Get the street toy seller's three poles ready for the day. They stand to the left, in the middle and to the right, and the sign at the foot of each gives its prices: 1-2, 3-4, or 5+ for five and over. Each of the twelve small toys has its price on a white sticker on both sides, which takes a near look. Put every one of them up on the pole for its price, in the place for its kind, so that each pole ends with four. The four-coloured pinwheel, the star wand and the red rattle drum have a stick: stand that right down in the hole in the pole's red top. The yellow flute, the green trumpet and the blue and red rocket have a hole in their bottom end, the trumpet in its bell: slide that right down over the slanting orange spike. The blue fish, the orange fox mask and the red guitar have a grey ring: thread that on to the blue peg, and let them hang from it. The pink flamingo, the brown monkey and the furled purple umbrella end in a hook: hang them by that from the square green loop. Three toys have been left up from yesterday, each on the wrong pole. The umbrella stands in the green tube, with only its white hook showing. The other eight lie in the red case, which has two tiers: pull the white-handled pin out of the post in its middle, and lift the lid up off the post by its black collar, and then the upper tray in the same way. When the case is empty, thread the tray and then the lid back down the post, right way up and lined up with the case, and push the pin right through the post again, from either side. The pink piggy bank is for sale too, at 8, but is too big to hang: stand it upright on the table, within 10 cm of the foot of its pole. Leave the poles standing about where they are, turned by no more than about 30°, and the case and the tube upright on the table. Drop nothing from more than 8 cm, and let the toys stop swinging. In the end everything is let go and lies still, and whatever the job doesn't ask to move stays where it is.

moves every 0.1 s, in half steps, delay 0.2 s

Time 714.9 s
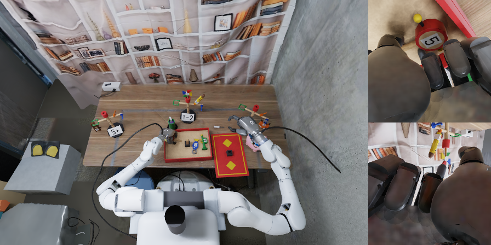C561 R561773395434564540500553415032e613758265 L477840401526597496501504600027e393785302

L502500501501500498488
L500500500501500498494
L501500498500502500494
L500500500500500500494
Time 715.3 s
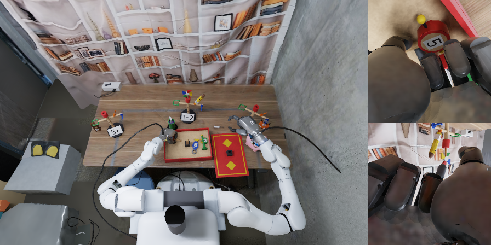C561 R561773395434564540500553415032e613758265 L478841402526596496501504600008e394785302

hold
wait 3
L500482500
L500466500
L499438502
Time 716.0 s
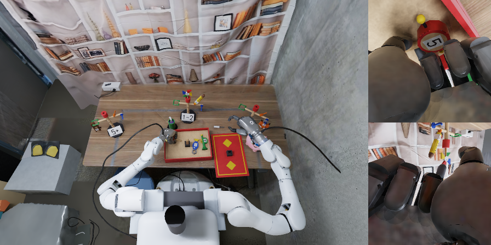C561 R561773395434564540500553415032e613758265 L478841401526596495501505600008e393785302

L500418504
L500428507
L501450506
L499478502
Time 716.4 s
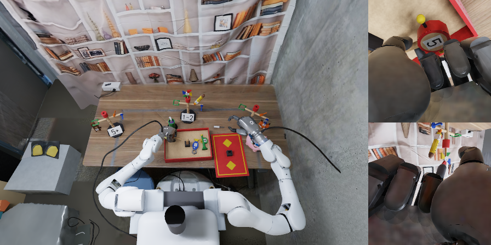C561 R561773395434564540500553415032e613758265 L478830401526596495500505600008e392784303

L499490502
L499496502
hold
hold
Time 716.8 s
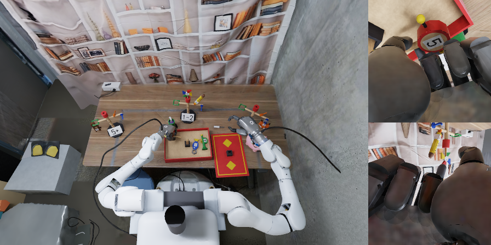C561 R561773395434564540500553415032e613758265 L478826401526596496501504600008e391782305

L475482513505506508495
L451468526510512514495
L416442549519516523495
L397426561522518530495
L386416566524516534495
L386416563525514536495
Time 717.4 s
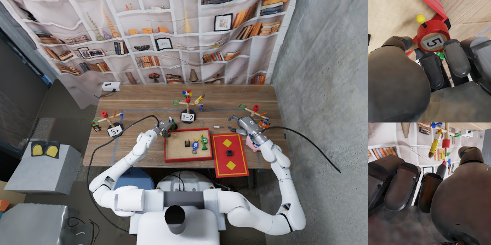C561 R561773395434564540500553415032e613758265 L467819407515599501510497599008e385775306

L387416557525510539495
L385414556524508541495
L387416550523504542495
L385416549524502545495
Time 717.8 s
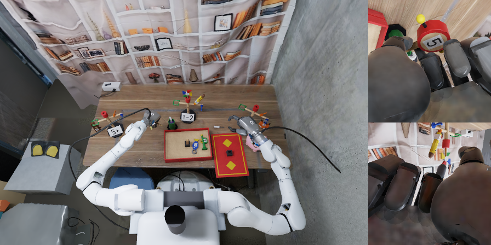C561 R561773395434564540500553415032e613758265 L445803418490598517522485596008e375760308

L385420542523498547495
L381422537523492547495
L376430527520488548495
L375438519518486551495
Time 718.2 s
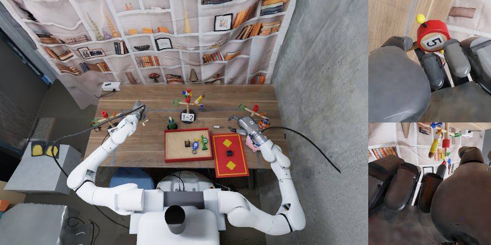C561 R561773395434564540500553415032e613758265 L422787427459585532528478593008e371749308

L371450512515480552495e497500489
L370464505512476550495e500512488
L365486494509472546495
L361494489508472545495
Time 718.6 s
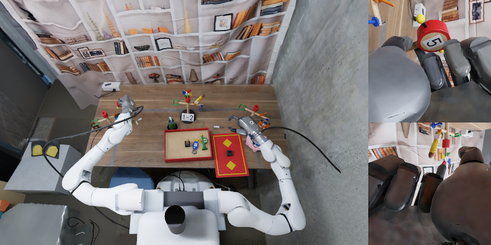C561 R561773395434564540500553415032e613758265 L395774431428560535526476594008e369744305

L377510483503474537495
L393518483501476529495e506530490
L427518485500484519495e508536491
L451518488498488511495
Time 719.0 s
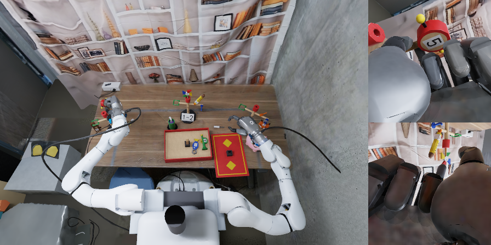C561 R561773395434564540500553415032e613758265 L370771430409533523515476596008e368745303

L475508494500494504495
L491506499
L498504499
hold
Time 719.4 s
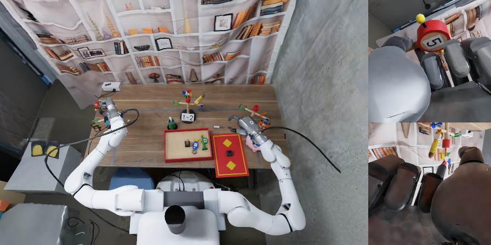C561 R561773395434564540500553415032e613758265 L361773428405527516510477597008e369749302

hold
L500512500501500503495
L503520499
L504530498
L503530499e509532496
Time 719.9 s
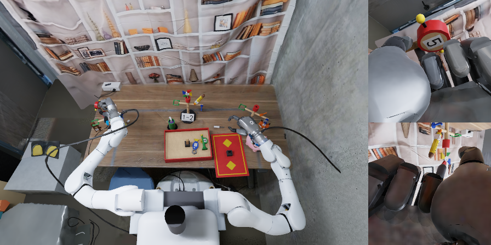C561 R561773395434564540500553415032e613758265 L361774428405526517510476597008e370750302

L500526500e512534496
L499526497
L499516497
L500516500
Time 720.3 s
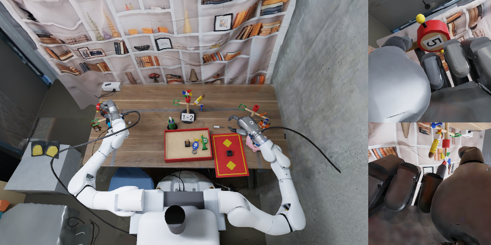C561 R561773395434564540500553415032e613758265 L362778428405526517511476597008e371755302

L500516500
L500520500
L500522500e509524496
L501520498e509524496
